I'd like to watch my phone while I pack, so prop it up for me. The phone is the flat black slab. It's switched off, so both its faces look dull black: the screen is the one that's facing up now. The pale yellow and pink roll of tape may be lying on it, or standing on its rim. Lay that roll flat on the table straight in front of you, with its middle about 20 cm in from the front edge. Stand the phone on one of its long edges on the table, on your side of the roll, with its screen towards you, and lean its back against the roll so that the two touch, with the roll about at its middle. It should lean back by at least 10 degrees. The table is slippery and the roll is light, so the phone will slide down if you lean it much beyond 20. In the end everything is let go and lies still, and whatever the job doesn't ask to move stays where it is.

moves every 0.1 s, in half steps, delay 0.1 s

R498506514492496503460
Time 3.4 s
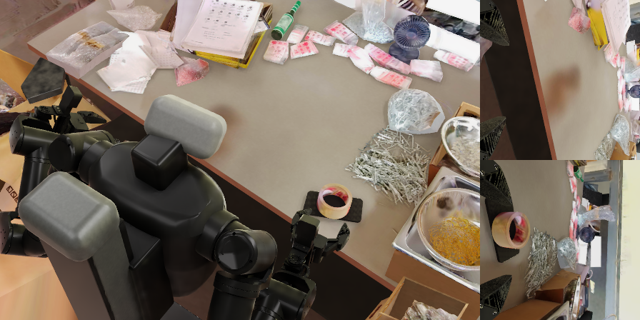C551 R563839481546527584588497453093e491812351 L410840557570558542552499415092e372822449

R499514531483490507460
R500504551477486506460e601544536
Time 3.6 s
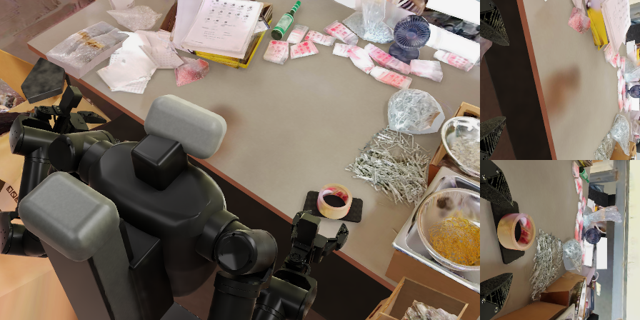C551 R562842482544533584589497455080e494814352 L410840557570558542552499415092e372822449

R502504559475484506474e622556563
R501498567475480506488
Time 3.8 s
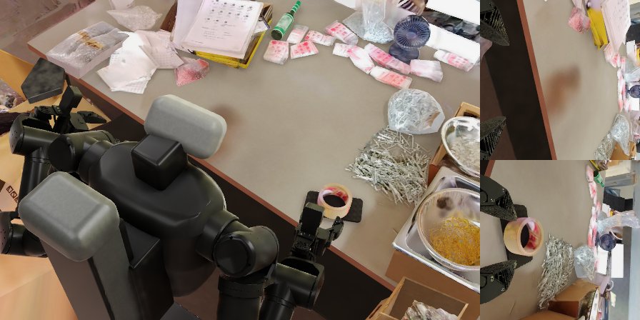C551 R562845486538543582591496459053e503819357 L410840557570558542552499415092e372822449

R503502566473482507495
R505496570475482506500
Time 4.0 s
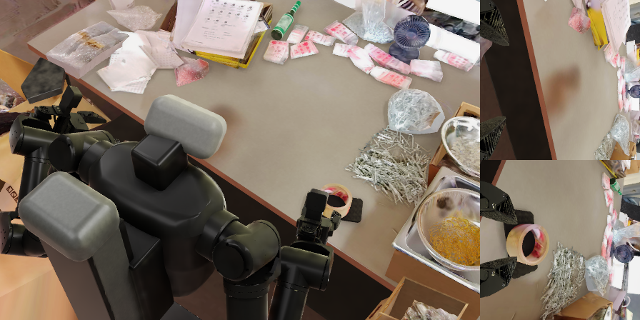C551 R561847492531554578594495466046e514824367 L410840557570558542552499415092e372822449

R505500570475482508500
R506508564473484508500
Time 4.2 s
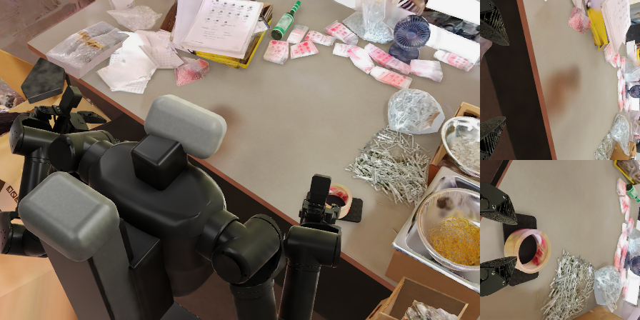C551 R561849497524563574596495473045e525828380 L410840557570558542552499415092e372822449

R504516560473484508500
R511534543469482507500
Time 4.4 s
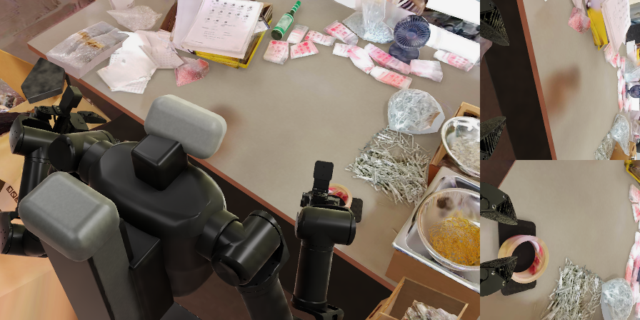C551 R560850504517570569598497479045e536827392 L410840557570558542552499415092e372822449

R514544534465482510500e621424571
R511538520473488507500e580440554
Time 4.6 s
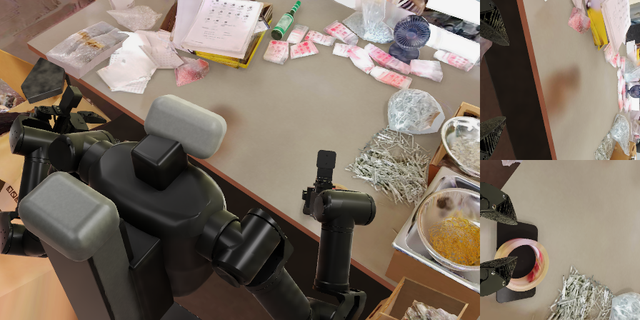C551 R560854508510578561599499486045e548821399 L410840557570558542552499415092e372822449

R510528513482492503500
R503518506490494502500
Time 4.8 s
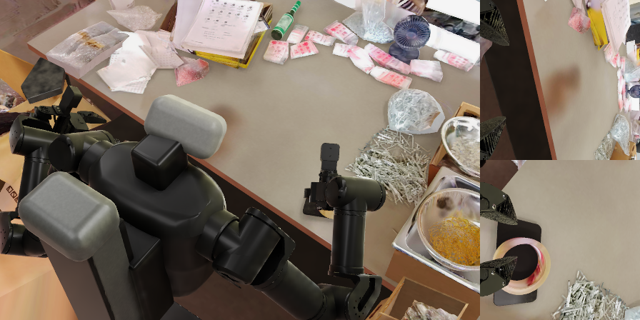C551 R561858510506583555599500489045e555815405 L410840557570558542552499415092e372822449

R504506501
hold
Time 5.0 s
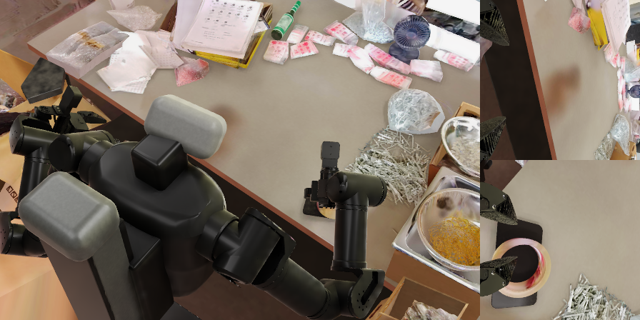C551 R561859510505585553600500491045e557814406 L410840557570558542552499415092e372822449

hold
hold
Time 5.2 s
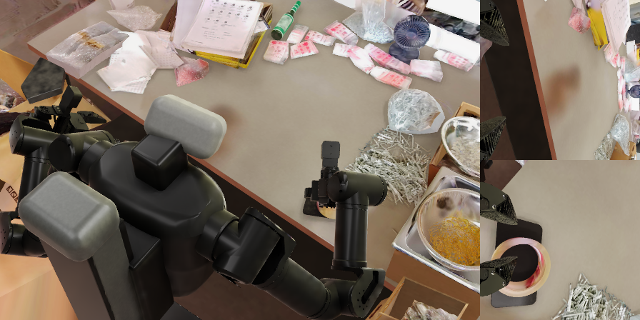C551 R562859510505585553600500491045e557814407 L410840557570558542552499415092e372822449

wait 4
R500520512
R502534524
R499530516
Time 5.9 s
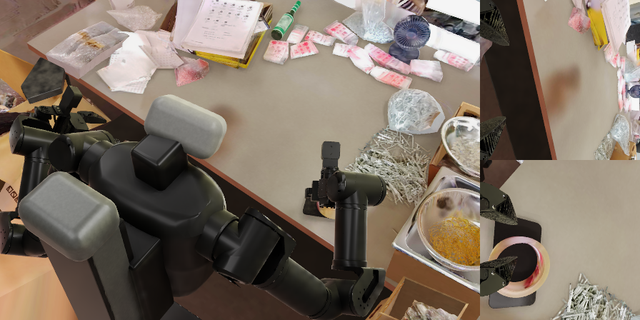C551 R562861512505585553600500491045e557813407 L410840557570558542552499415092e372822449

R500524514e521478492
R503522516e525476492
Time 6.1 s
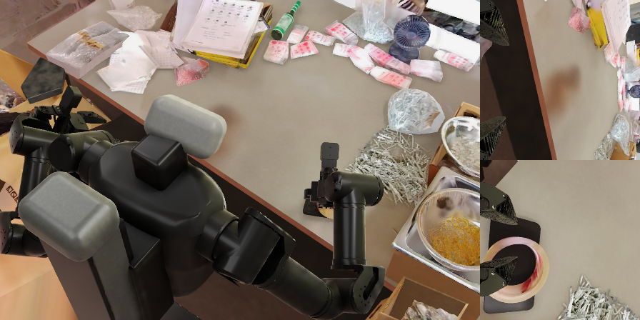C551 R562864514504585553600500491045e558812407 L410840557570558542552499415092e372822449

R506524509
R499516508
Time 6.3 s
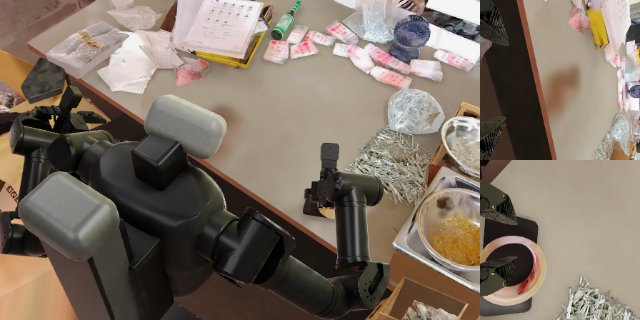C551 R562866515505585553600500491045e560810407 L410840557570558542552499415092e372822449

R499512508
R498512511e512486498
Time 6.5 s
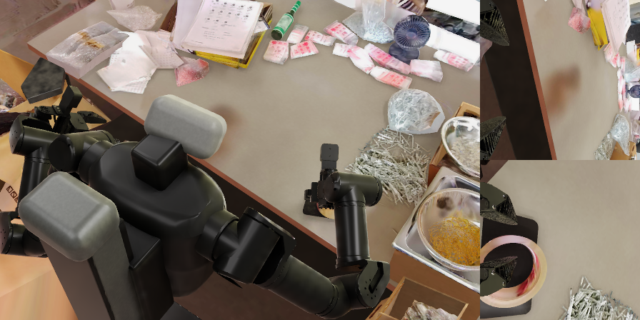C551 R563868515505585552600500491045e561810407 L410840557570558542552499415092e372822449

R498512511e514484500
R503514506
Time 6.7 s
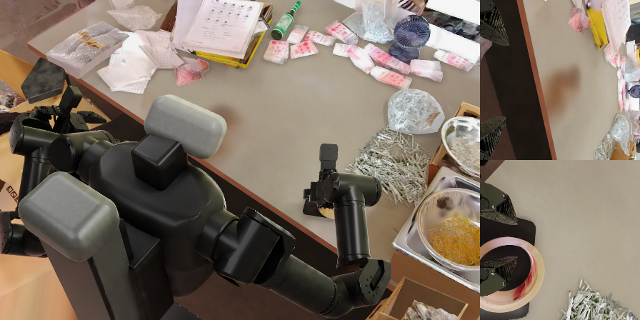C551 R562869517504585553600500491045e562809407 L410840557570558542552499415092e372822449

R501512508
R499508508
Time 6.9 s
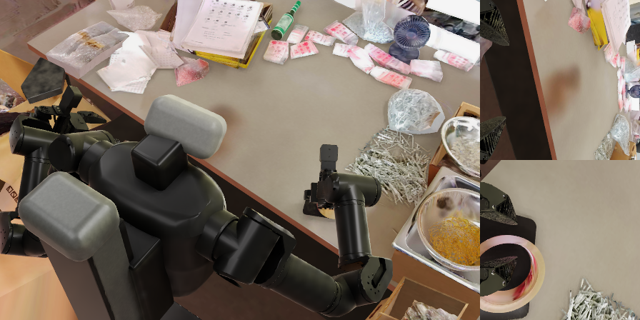C551 R563871517505585552600500491045e562808407 L410840557570558542552499415092e372822449

R495502507
R495498505
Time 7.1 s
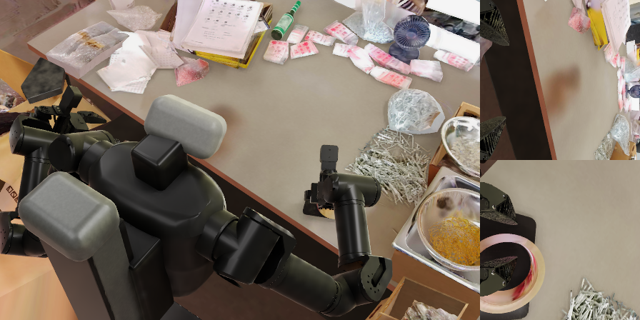C551 R563871517505585552600500491045e562808408 L410840557570558542552499415092e372822449

R497498505502502502460
R497498505502502502460
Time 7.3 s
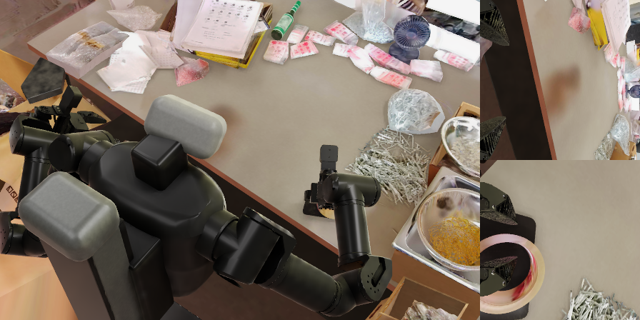C551 R563871517505585552600500491041e562808408 L410840557570558542552499415092e372822449

R496498503502500500464
R494498503502500500483
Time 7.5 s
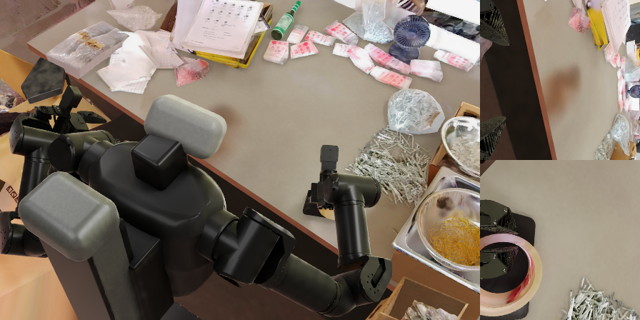C551 R563871517505585552600500490017e562808408 L410840557570558542552499415092e372822449

R494498503500500500484
R496500503500500502484e506494501
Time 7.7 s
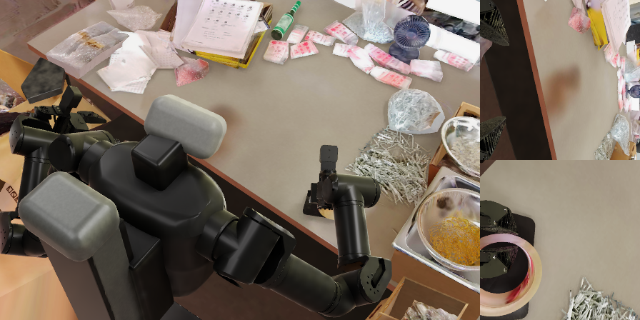C551 R563871517506585553600499490016e562808407 L410840557570558542552499415092e372822449

R496500503500500502484e506494499
hold
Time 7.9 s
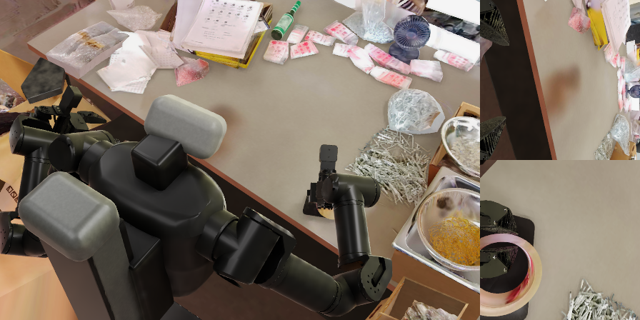C551 R562871518505585553600500491016e562808408 L410840557570558542552499415092e372822449

hold
hold
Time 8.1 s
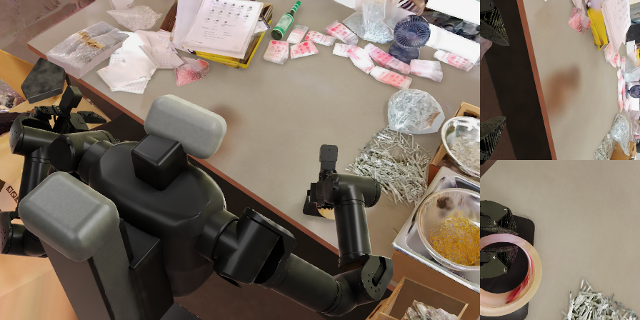C551 R562871518505585553600500491016e563808408 L410840557570558542552499415092e372822449

hold
R494480511
R487462520502498500490
R466450552504490499490
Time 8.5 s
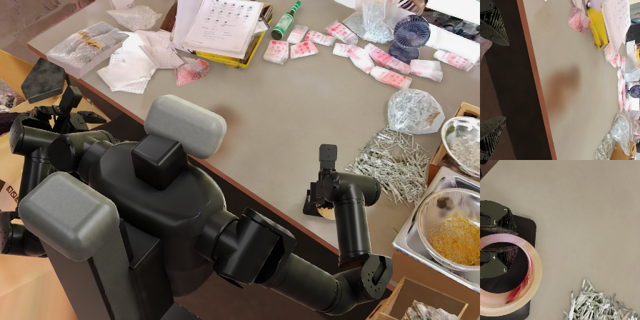C551 R562870518505586552600500491016e563807409 L410840557570558542552499415092e372822449

R454452568502484500490
R436464590502478502490e502470587
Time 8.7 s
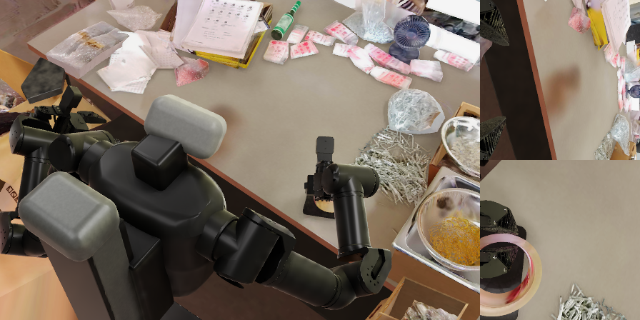C551 R558866523503585552600500495016e562807414 L410840557570558542552499415092e372822449

R435478596502474500490e500460589
R429490597502472498490
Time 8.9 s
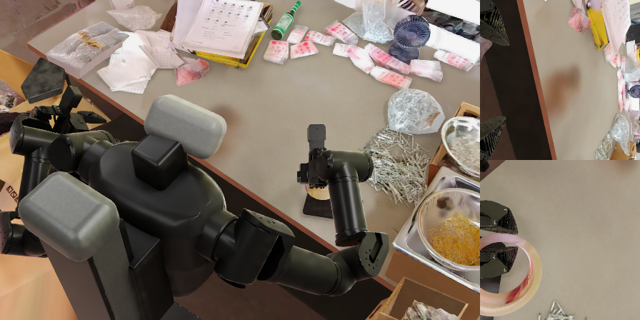C551 R552863531498585552600501503016e562804423 L410840557570558542552499415092e372822449

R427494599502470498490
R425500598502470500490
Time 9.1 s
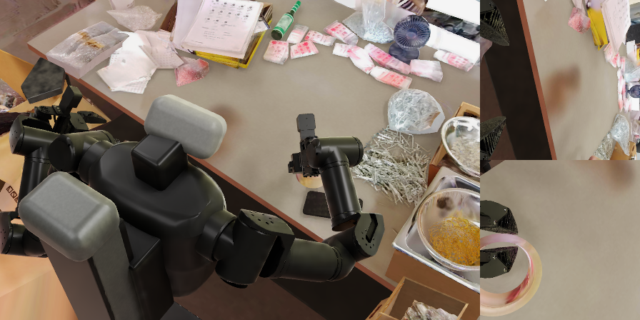C551 R545863541493585552599500513015e561800432 L410840557570558542552499415092e372822449

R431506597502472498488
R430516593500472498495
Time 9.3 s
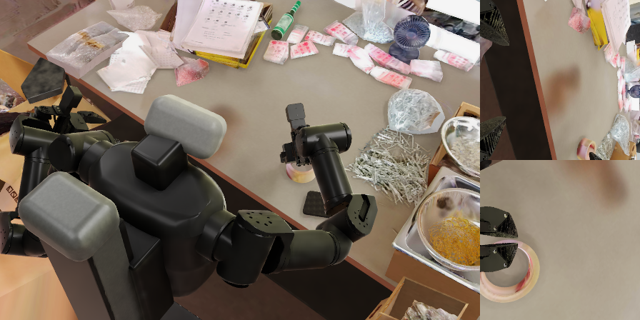C551 R537863551487584552597500523003e558796442 L410840557570558542552499415092e372822449

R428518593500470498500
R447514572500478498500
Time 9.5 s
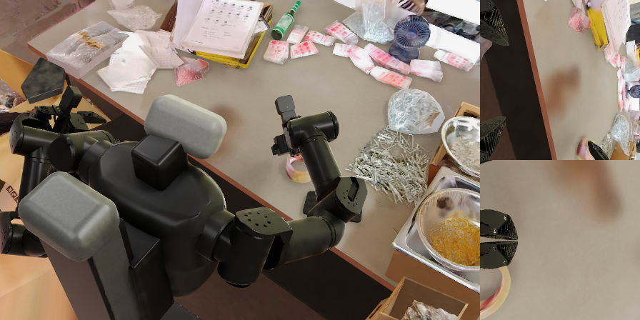C551 R530865561482584551594501533000e553793451 L410840557570558542552499415092e372822449

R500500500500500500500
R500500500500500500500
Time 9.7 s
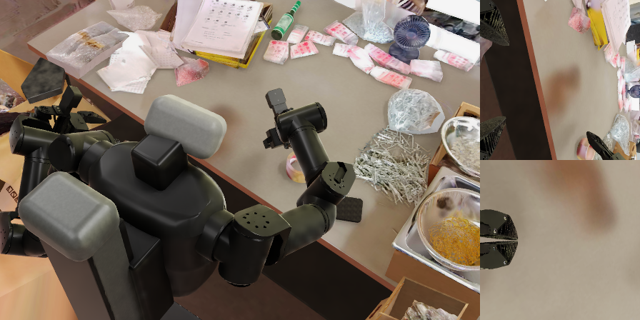C551 R525865566479584550592500538000e549790456 L410840557570558542552499415092e372822449

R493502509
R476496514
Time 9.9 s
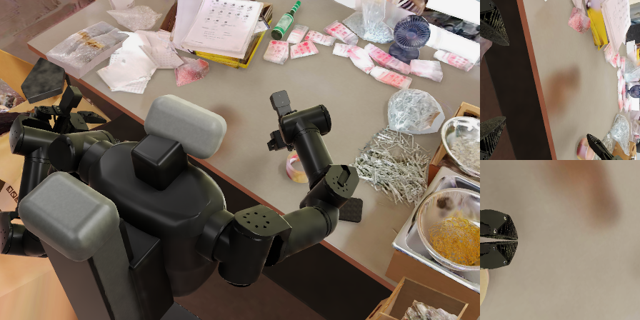C551 R527866565480585549593500538000e550790456 L410840557570558542552499415092e372822449

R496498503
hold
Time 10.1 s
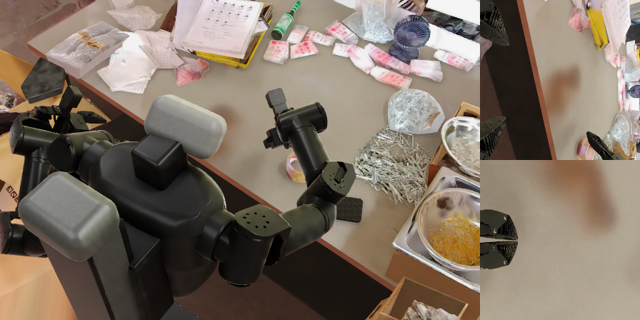C551 R525865566479584549592500539000e548790457 L410840557570558542552499415092e372822449

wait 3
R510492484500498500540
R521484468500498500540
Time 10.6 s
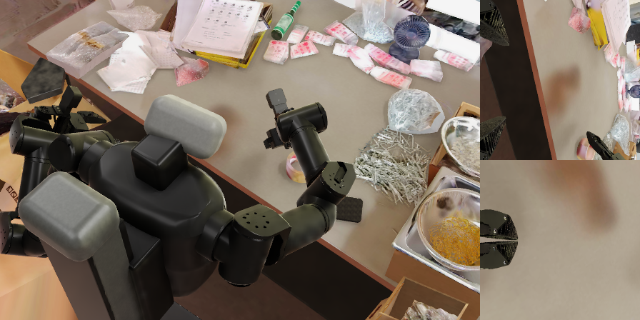C551 R526865566479584549592500539003e549790456 L410840557570558542552499415092e372822449

R537480451500500500538
R540478445500498500520
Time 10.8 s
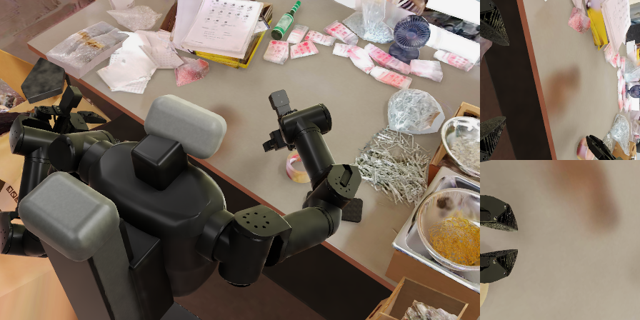C551 R528864562479584549592500540030e553789453 L410840557570558542552499415092e372822449

R543486440500498500509
R541492441
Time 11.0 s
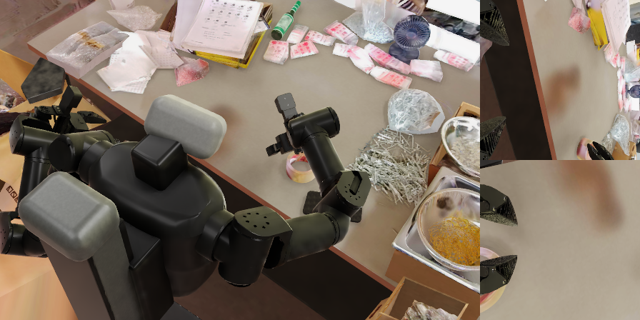C551 R533862556479585549592500540043e558789448 L410840557570558542552499415092e372822449

R539502441500498500500
R539506443
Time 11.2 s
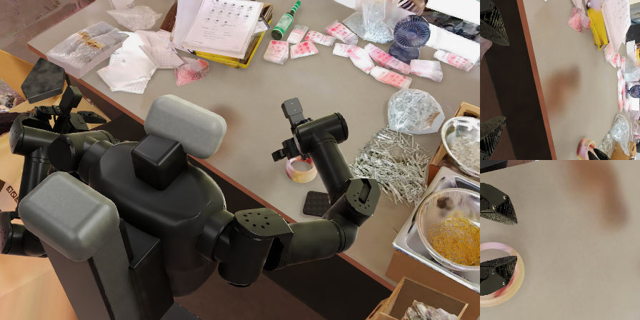C551 R537861550478584549591500541044e562789442 L410840557570558542552499415092e372822449

R529508457
R521510466498498500500
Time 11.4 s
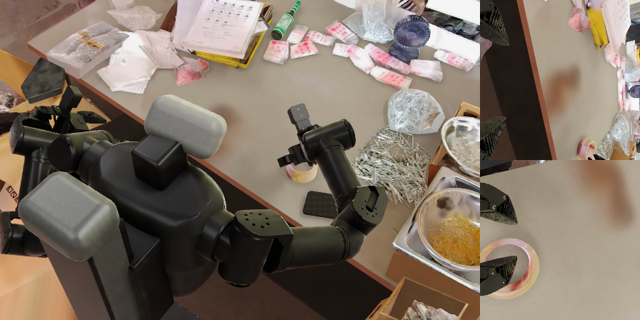C551 R541862545478584549591500541044e565789437 L410840557570558542552499415092e372822449

R505504483
R503502493
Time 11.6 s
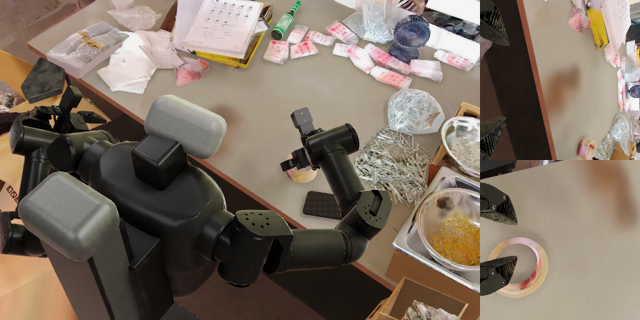C551 R543862543478585548591500542044e567789434 L410840557570558542552499415092e372822449

hold
hold
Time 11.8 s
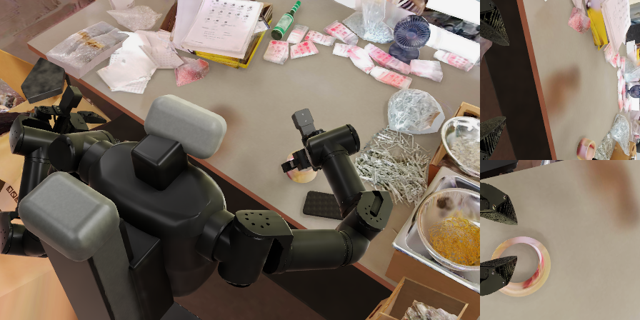C551 R543863542478585548591500542044e567789434 L410840557570558542552499415092e372822449

hold
R492518511
R489534518
R488532512
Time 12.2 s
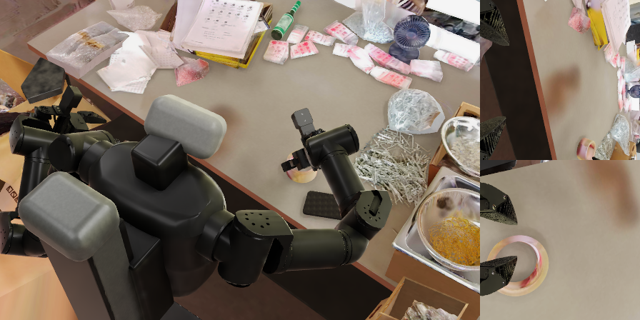C551 R542864544478585549591500542044e566790435 L410840557570558542552499415092e372822449

R491528510
R492524513
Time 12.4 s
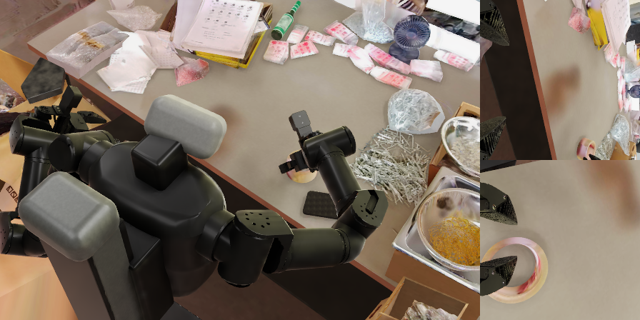C551 R541867545478585548591500542044e565791436 L410840557570558542552499415092e372822449

R489526510
R493518507
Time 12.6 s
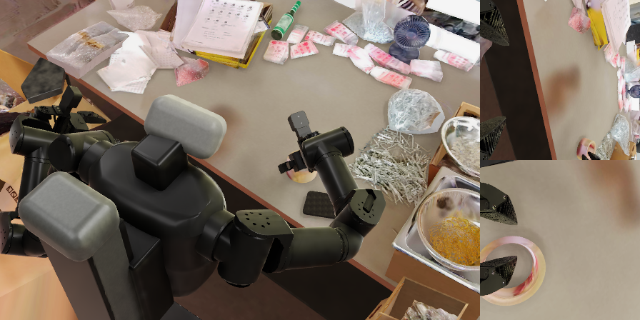C551 R541869546478585548591500542044e564792438 L410840557570558542552499415092e372822449

R495514507
R495514507
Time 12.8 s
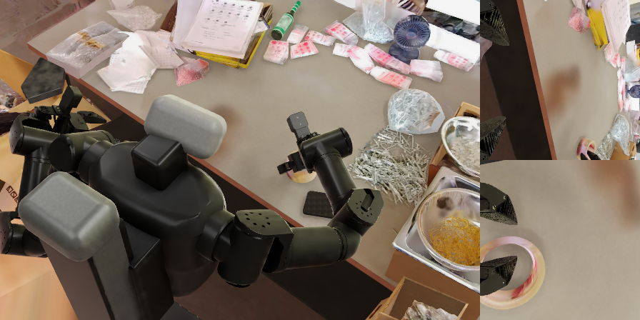C551 R540871547478585548591500542044e563792439 L410840557570558542552499415092e372822449

R495516505
R495516505
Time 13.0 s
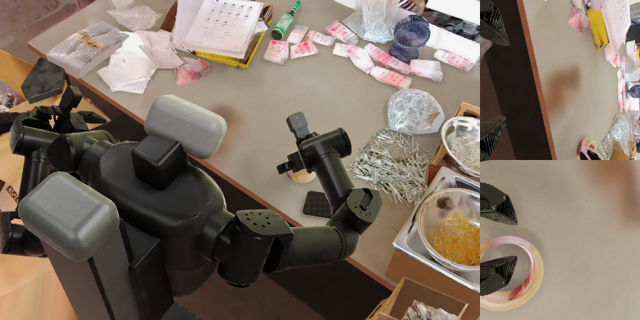C551 R540872548478585548591500542044e562793439 L410840557570558542552499415092e372822449

R495514507
R497510505
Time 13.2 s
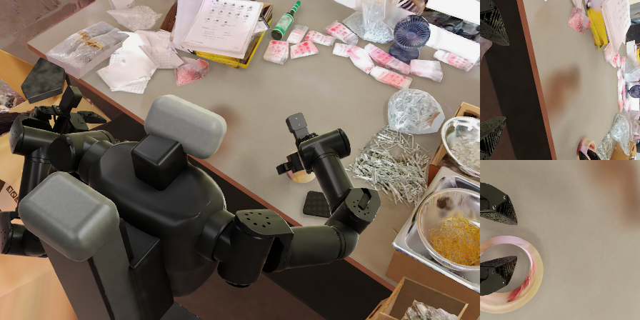C551 R540873549478585548591500542044e561793440 L410840557570558542552499415092e372822449

R498506500
hold
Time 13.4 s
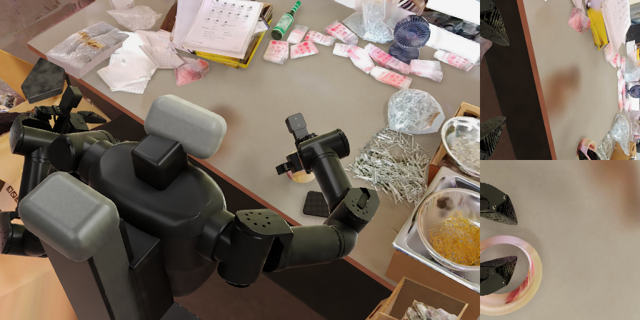C551 R539874549478585548591500542044e561794440 L410840557570558542552499415092e372822449

R498502500500500500460
R498502500500500500460
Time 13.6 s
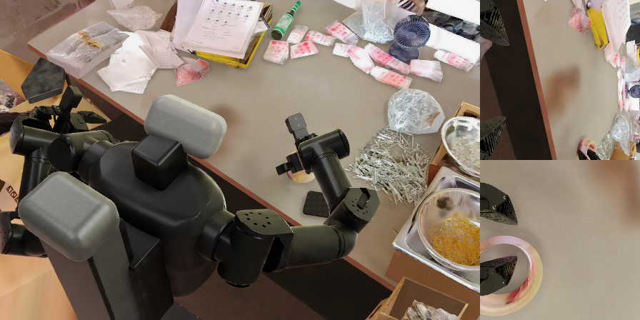C551 R539874549478585548591500542040e561794440 L410840557570558542552499415092e372822449

R498502500500500500464
R498502500500498500483
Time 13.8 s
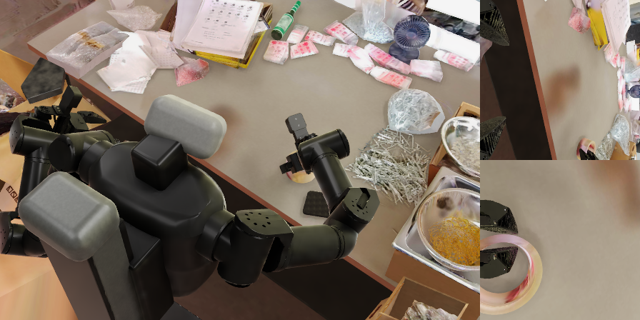C551 R540874549478585548591500542016e561794440 L410840557570558542552499415092e372822449

R498502500500498500485
R498502498500500500485
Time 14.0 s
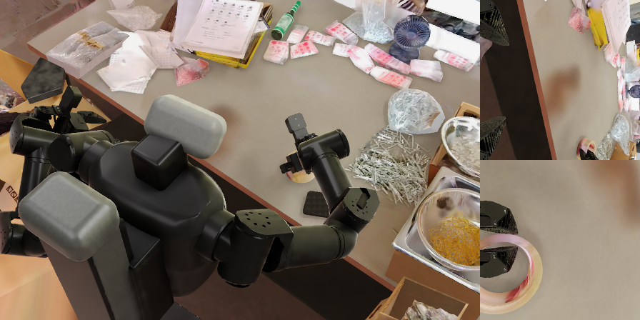C551 R539874549478585548591500542016e561794440 L410840557570558542552499415092e372822449

R500502498500500500485
hold
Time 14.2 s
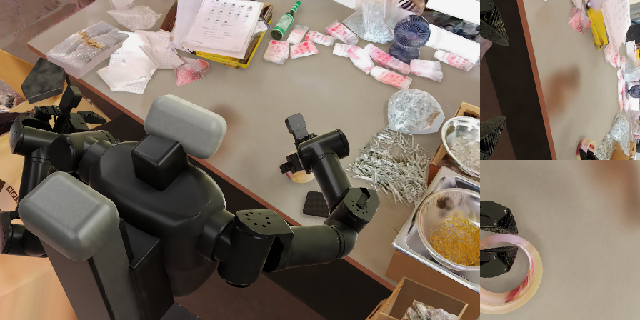C551 R539874549478585548591500542016e561794440 L410840557570558542552499415092e372822449

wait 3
R498484500
R496466503
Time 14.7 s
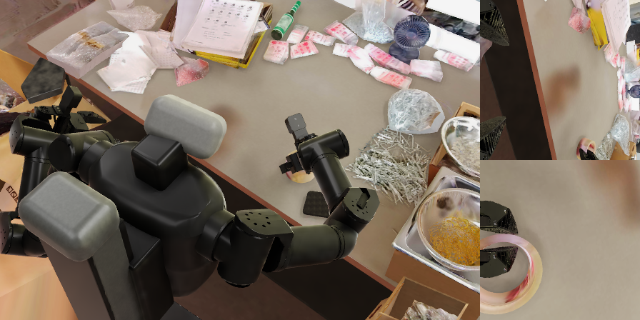C551 R539874549478585548591500542016e561793440 L410840557570558542552499415092e372822449

R487448522
R480440540
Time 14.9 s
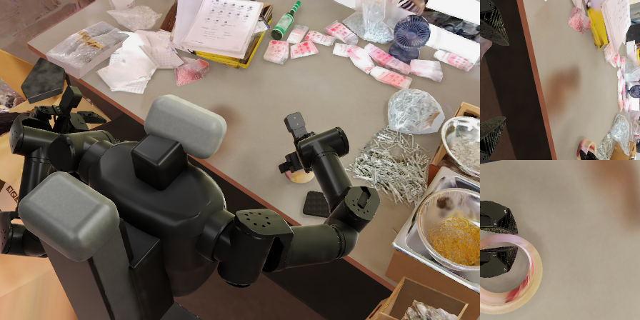C551 R538872548477585547591501542016e561792441 L410840557570558542552499415092e372822449

R462454555
R458468564
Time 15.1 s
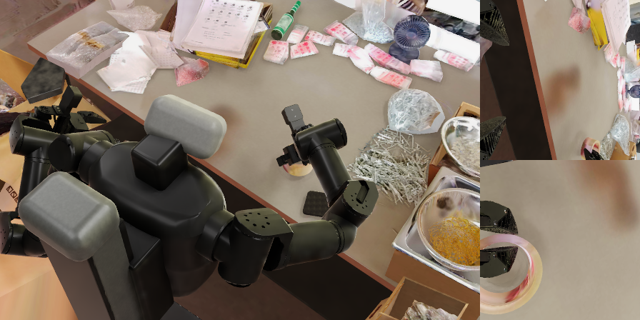C551 R536867552477585547591500542016e560791445 L410840557570558542552499415092e372822449

R451488569
R448498576
